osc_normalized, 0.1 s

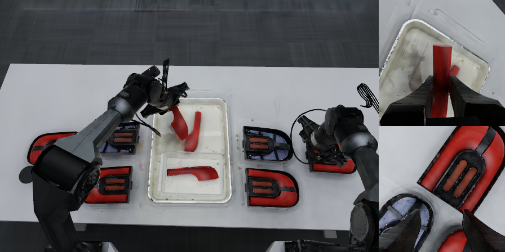R 285 -356 113, 10 -14 -99, -84 -55 -1, 54. L 429 64 122, 31 -23 -92, 42 -84 35, 20. Camera 1 -2 856, 43 1 -90, 0 -100 -2

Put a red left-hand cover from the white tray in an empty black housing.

[0.023, 0.053, 0.003, -0.015, 0.011, 0.107, -0.10, -0.014, 0.044, 0.021, 0.039, -0.023, -0.103, 1.00]
